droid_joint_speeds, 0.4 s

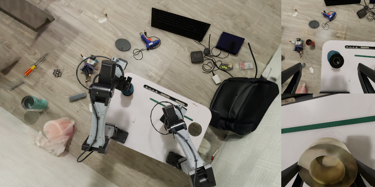R joints 44 83 50 -49 6 54, 201 -61 318, 18 2 -98, -18 -98 -5, 74. L joints 13 77 98 -83 7 11, 278 273 566, 48 -1 -88, 1 -100 2, 98. Camera 112 92 1595, 12 5 -99, 40 -92 0

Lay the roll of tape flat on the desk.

[0.09, 0.02, -0.26, 0.28, 0.01, 0.09, 0.66, 0.00, 0.00, 0.00, 0.00, 0.00, 0.00, 0.00]
